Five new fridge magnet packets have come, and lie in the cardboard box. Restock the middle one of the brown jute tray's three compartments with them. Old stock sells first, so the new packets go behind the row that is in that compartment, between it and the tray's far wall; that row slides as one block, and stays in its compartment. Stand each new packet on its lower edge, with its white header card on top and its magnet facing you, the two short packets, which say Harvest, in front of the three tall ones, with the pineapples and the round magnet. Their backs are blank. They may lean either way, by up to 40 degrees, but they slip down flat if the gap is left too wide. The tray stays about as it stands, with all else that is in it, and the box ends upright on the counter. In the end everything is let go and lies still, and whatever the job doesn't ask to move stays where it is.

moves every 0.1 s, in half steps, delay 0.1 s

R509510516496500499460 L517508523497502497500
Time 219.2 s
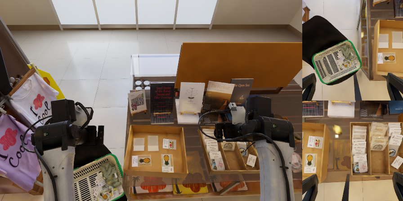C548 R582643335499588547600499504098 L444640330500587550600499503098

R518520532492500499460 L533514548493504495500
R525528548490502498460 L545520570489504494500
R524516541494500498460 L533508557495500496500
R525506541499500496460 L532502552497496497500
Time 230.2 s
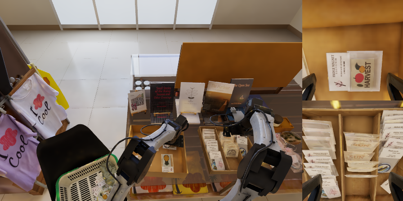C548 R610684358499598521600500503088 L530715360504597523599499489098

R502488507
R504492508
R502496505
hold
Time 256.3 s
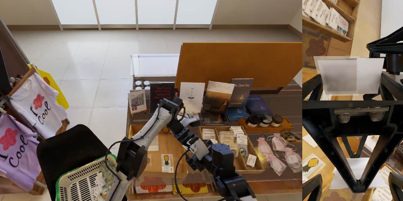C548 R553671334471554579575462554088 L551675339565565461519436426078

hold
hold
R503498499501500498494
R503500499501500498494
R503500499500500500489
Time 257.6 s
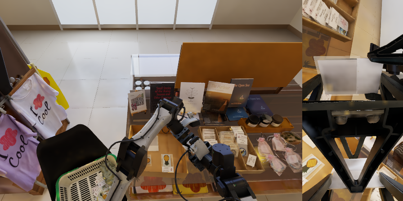C548 R553671334472554580575461553060 L551675339565565461519436426078

R500502500498500499494
R500502500498500499494 L500502500500500500517
R498502499498500499504 L500502500500500500517
L500502500500500500511
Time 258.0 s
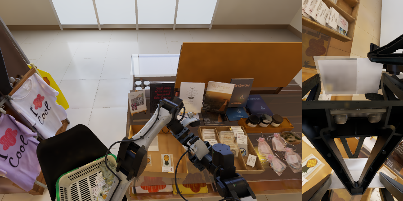C548 R553671334472554580575461553060 L551675339565565461519436426094

hold
hold
hold
R523490485495504502500 L497512525503500499500
R545482470491510501500 L493524549505500498500
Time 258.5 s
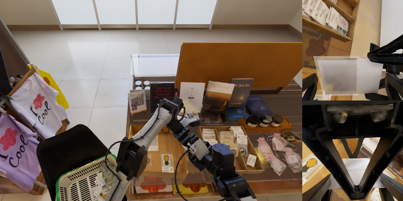C548 R553671334472554579575461553060 L551675339565565461519436426094

R560474494480518503500 L486532550508502501500
R556460522477520504500 L475558546504504508500
R534464534478514507500 L473572526497504514500
R536490543472514507500 L468566512502508518500
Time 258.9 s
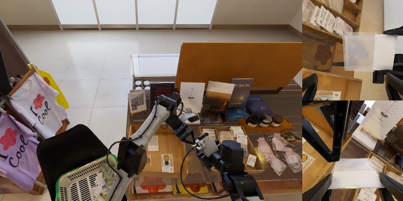C548 R564666337483560578582464545060 L550674345567566465517441421094

R540496542469516508500 L462556499507510522500
R544486544473518509500 L457552495509510522500
R548480549477520511500 L450540492513510524500
R551488548476522513500 L444520495518510519500
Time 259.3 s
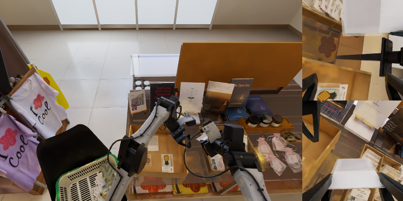C548 R571666345490572569586472542060 L545682344558573463519444419094

R554490550476524515500 L443508498524510517500
R558494551474524514500 L439514503525510518494
R561496548473524516500 L438524507527512518494
R563496549473524516500 L436534511525512520492
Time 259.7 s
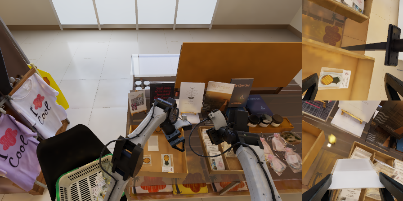C548 R581665355495579562591479534060 L537682341550580467519453414089

R541502528480518514500 L452528514520510514495
R540504523480518514500 L447530517522510515500
R546506525477520515500 L440532514524510517500
R558502538477522515500 L432532511523512519500
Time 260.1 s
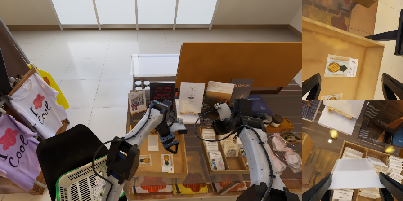C548 R589664363498583555595484528060 L529686340542586471518461410085

R566512541476524515500 L422528516527514520500
R564518534473524516500 L413528517530516524500
R557518525476522515500 L416526514526514522500
R554522520477522515500 L414518513530516524500
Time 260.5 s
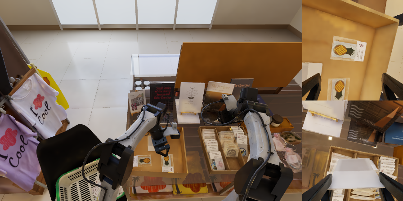C548 R600665373500587549597489520060 L517689339532592478516471406085

R554526515476522515500 L410514514531518526500
R550524514478520513500 L411514510528518527500
R556536516478522513500 L414524513530516528500
R561548514476524515500 L418540515530516528500
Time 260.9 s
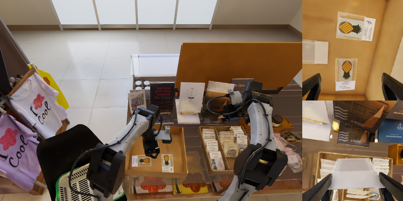C548 R608667379500590544599493513060 L505690338521597488511485402085

R549544505478522513500 L437540515524512522500
R534564493481518512500 L456554520520508516500
R518580481483514511500 L473568522517504511500
R509568482486510510500 L481560517512504509500
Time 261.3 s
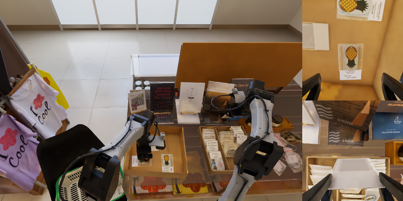C548 R613674381500593538600497506060 L498697337513599494507493401085

R510552489491508507500 L489550519511502506500
R514528497499508504500 L494538521511502504500
R515534495499508504500 L493546512509500505500
R513536488497508503500 L492550505504500506500
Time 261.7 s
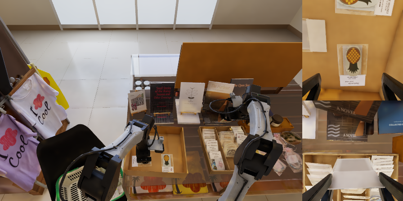C548 R613682380499594534600499506060 L497704337512599497507496400085

R512528490497508503500 L494548506505500504500
R514516490499508502500 L495544507505500504500
R514510492501508503500 L495540507504500506500
R512508490499508502500 L497532508
